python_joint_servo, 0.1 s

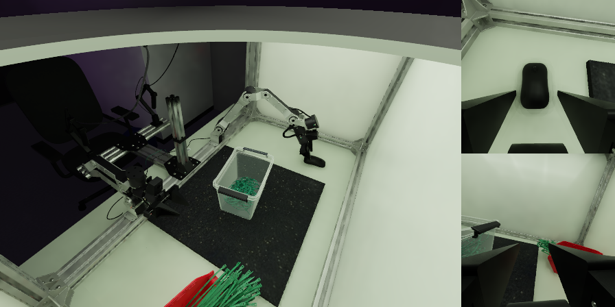R joints 0 7 2 4 -7 -11, 248 -272 189, 99 12 -5, 13 -97 19, 50. L joints 18 124 89 -23 4 6, 509 436 44, 51 9 -85, 17 -99 0, 75. Camera 632 -569 820, -41 65 -64, 85 53 0
right.servo_j([0.001, 0.121, 0.040, 0.064, -0.120, -0.186])
right.gripper.move(0.050)
left.servo_j([0.306, 2.165, 1.549, -0.395, 0.064, 0.102])
left.gripper.move(0.075)

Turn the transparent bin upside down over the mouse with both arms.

right.servo_j([-0.001, 0.213, 0.077, 0.122, -0.178, -0.245])
left.servo_j([0.319, 2.013, 1.350, -0.266, 0.101, 0.129])
left.gripper.move(0.050)
